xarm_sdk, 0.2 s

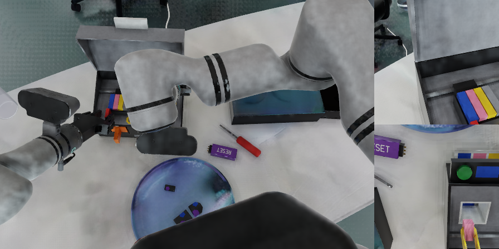R 439 -72 176, 52 -21 -83, 37 93 -1, 17. L 460 100 106, 57 -44 -70, -61 -79 0, 28. Camera 101 10 725, 40 -14 -91, -34 -94 0
right.set_servo_cartesian([438.5, -71.6, 175.5, -179.3, 34.0, 159.0])
right.set_gripper_position(230)
left.set_servo_cartesian([459.9, 100.3, 106.4, 179.8, -45.6, -37.2])
left.set_gripper_position(374)

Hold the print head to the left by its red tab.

right.set_servo_cartesian([446.2, -60.6, 172.4, -179.4, 34.1, 159.0])
right.set_gripper_position(37)
left.set_servo_cartesian([459.8, 100.3, 106.5, 179.8, -45.5, -37.2])
left.set_gripper_position(370)
